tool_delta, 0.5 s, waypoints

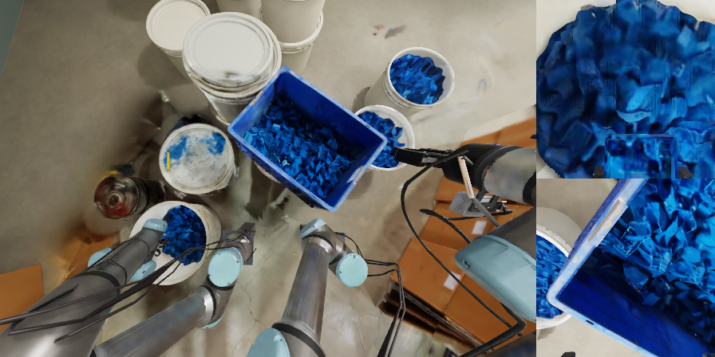R 366 381 122, 0 88 47, -100 -2 3, 87. L -592 865 -222, 0 100 -1, -100 0 9, 48. Camera 1308, -1 99 13, 100 1 0

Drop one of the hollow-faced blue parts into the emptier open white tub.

L488493493500500500521
